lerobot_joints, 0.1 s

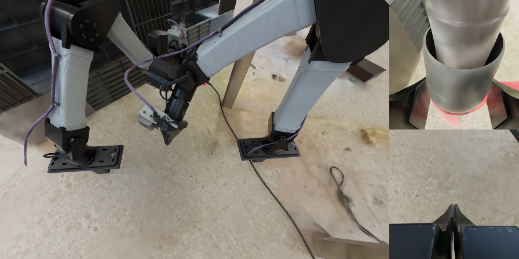R joints 69 101 58 -30 -48 -66, 21 45 162, -62 45 -64, 60 80 -2, 0. L joints -34 131 68 51 -2 1, 494 -15 160, 83 -52 -20, -53 -85 -2, 70. Camera -189 -9 572, 52 -8 -85, -8 -100 4
{"right_j1.pos": 69.4, "right_j2.pos": 100.9, "right_j3.pos": 58.1, "right_j4.pos": -29.7, "right_j5.pos": -47.8, "right_j6.pos": -65.5, "right_grip.pos": 0, "left_j1.pos": -34.0, "left_j2.pos": 130.6, "left_j3.pos": 68.4, "left_j4.pos": 51.0, "left_j5.pos": -2.1, "left_j6.pos": 0.6, "left_grip.pos": 80}

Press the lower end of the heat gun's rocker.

{"right_j1.pos": 69.4, "right_j2.pos": 100.9, "right_j3.pos": 58.1, "right_j4.pos": -29.7, "right_j5.pos": -47.8, "right_j6.pos": -65.5, "right_grip.pos": 0, "left_j1.pos": -34.6, "left_j2.pos": 132.5, "left_j3.pos": 62.6, "left_j4.pos": 64.4, "left_j5.pos": -2.1, "left_j6.pos": 0.5, "left_grip.pos": 34}
